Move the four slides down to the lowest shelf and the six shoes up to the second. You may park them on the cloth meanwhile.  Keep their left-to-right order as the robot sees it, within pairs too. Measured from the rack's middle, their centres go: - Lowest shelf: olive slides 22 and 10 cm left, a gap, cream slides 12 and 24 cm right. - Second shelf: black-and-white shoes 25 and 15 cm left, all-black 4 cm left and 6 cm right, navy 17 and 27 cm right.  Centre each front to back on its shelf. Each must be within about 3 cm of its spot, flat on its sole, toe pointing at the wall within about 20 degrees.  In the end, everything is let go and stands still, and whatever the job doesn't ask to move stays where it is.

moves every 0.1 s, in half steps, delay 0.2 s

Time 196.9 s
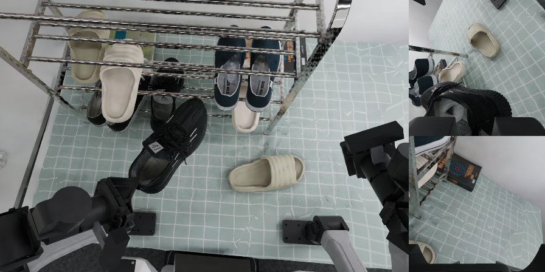C572 R594661294507559581588459523049 L463654272569564533461572442008

L516498506
L515498504
L513498505
L515498504
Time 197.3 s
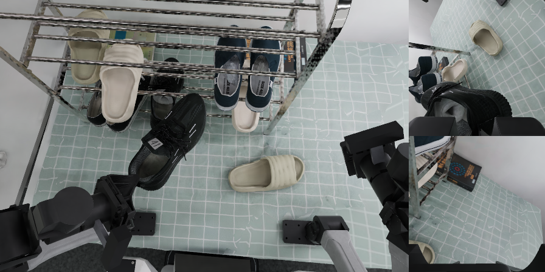C572 R594661294507559581588459523049 L463653273568565534461572442008

L514498502
L514498502
L515498504
L514498502
L516498501
L516498501
L514498502
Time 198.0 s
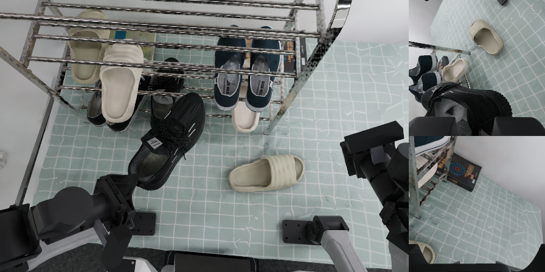C572 R594661294507559581588459523049 L463653273568565535461572442008

L515498504
L515498504
L516498501
L518498500
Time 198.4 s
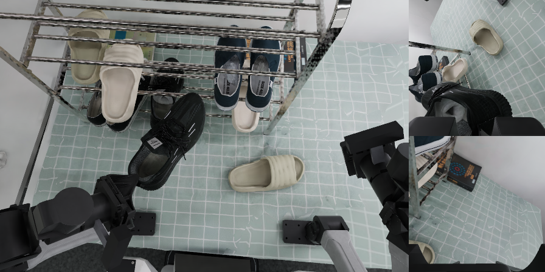C572 R594661294507559581588459523049 L463653273568565535462572442008

L518498500
L518498500
L518498500
L520498500497506499493
L520498500497506499493
L521498497497508499493
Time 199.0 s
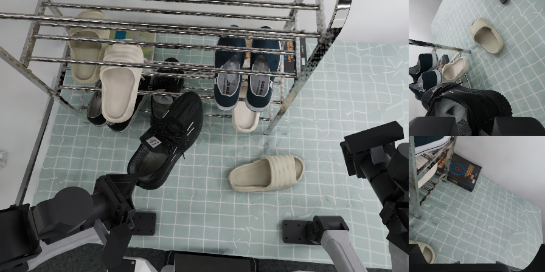C572 R594661294507559581588459523049 L462653273567565536462572441008

L522498496497508499493
L522498496497508499493
L521498497497508499493
L520498500497506499493
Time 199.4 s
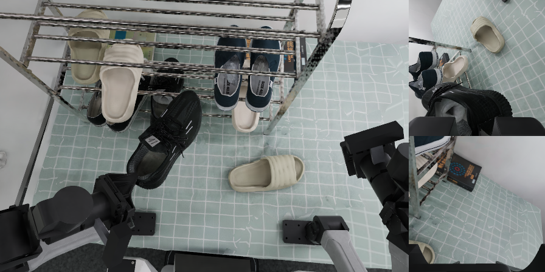C572 R594661294507559581588459523049 L462653274567565536463572441008

L519498498497506499493
L519496498499508498493
L521498497497508499493
L521498497497508499493
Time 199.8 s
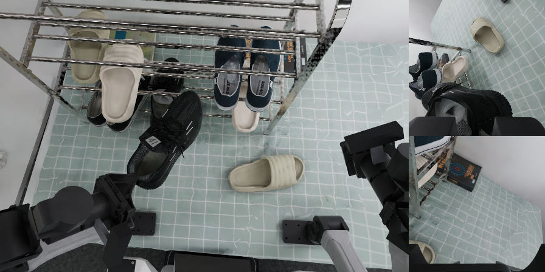C572 R594661294507559581588459523049 L462653274567565536463572441008

L535494517500500496493
L550492536503490492493
L564490565508476489493
L573488589512464488493
L578500605508452489493
L581508610506448488493
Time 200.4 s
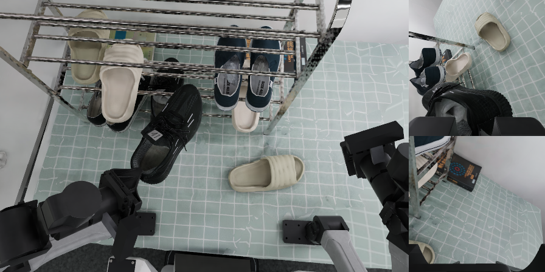C572 R594661294507559581588459523049 L465653278564564542467572439008

L576518610504452489493
L569522604503456492493
L562500594502476490493
L561478586503496488493
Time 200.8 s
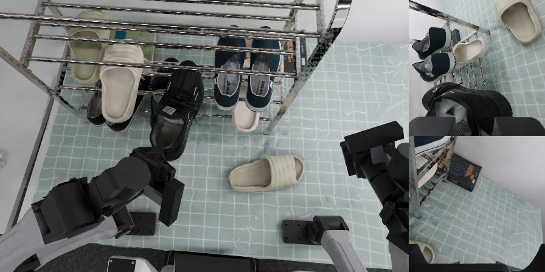C572 R594661294507559581588459523049 L476656293552565555480572434008

L547464586503504488493
L545454585503510488493
L543464582500512491493
L539474579497514495493
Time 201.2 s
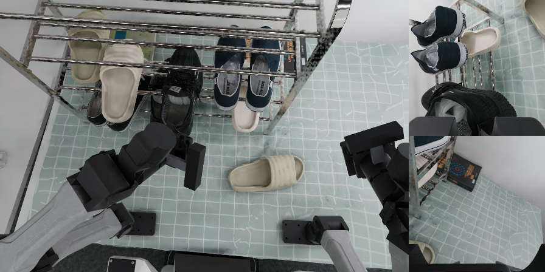C572 R594661294507559581588459523049 L481657307544567559487570430008

L534482568496514497493
L531486561495512498493
L528490549495512498493
L525494544495510498493
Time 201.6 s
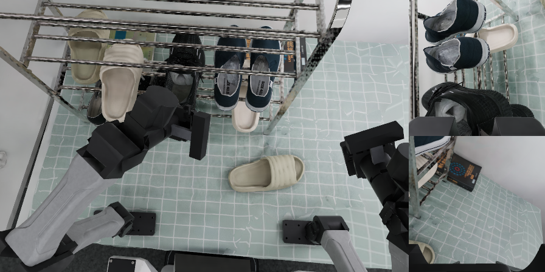C572 R594661294507559581588459523049 L483655320544569558489568428008

L525502535496510497493
L526508532500510496493
L520518515499508498493
L517520503497508499493
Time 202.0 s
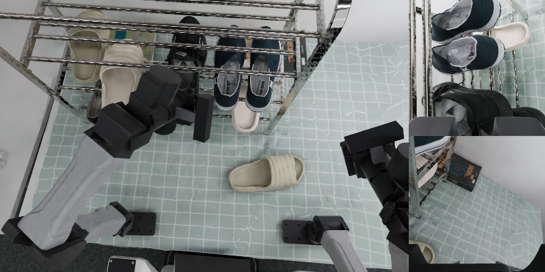C572 R594661294507559581588459523049 L484654327543569558489568427008

L516518501496508497493
L518518500496508497493
L519516502496508497493
L519516502496508497493
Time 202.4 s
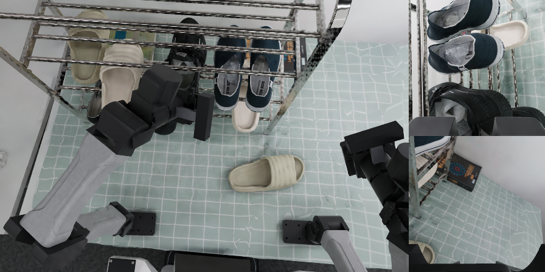C572 R594661294507559581588459523049 L484655327543570557488567426008

L519514502496508497493
L519514502498508496493
L519514502498508496493
L519514502496508497493
L519514502498508496493
L519514502498508496493
L519514502498508496493
L519512502498508496493
L519512502498508496493
L517508503498508496493
L517508503498508496493
L517508503498508496493
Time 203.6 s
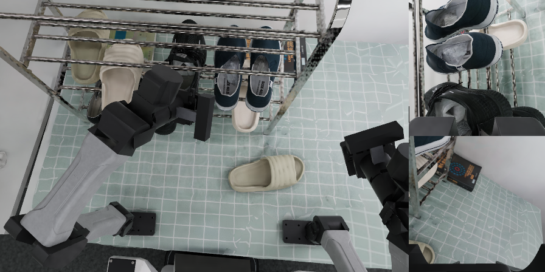C572 R594661294507559581588459523049 L484656327543571556488566426008

L517506503498508496493
L517508503498508496493
L517508503498508496493
L517506503498508496493
L517508503498508496493
L517508503498508496493
L517508503498508496493
L517506503498508496493
L517508503498508496493
L515506504501506497493
L512506506
L510506506
L509506505
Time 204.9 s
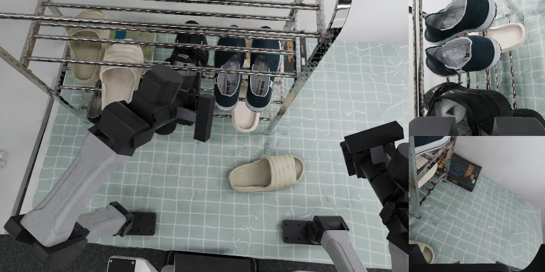C572 R594661294507559581588459523049 L485656327544571555488566426008

L509506505
L497500499500504500523
L487496495498506501523
L487496495498506501540
L489504485492504502524
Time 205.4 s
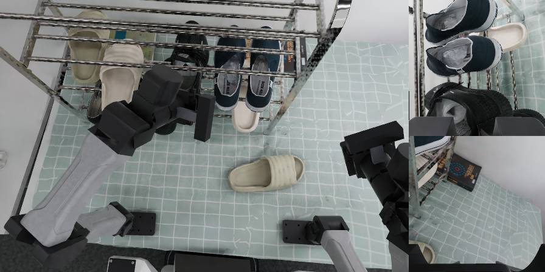C572 R594661294507559581588459523049 L485655328545569556487567427020

L493506481492504502514
L494504478491504500500
L494506478491504500500
L494506478491504500500
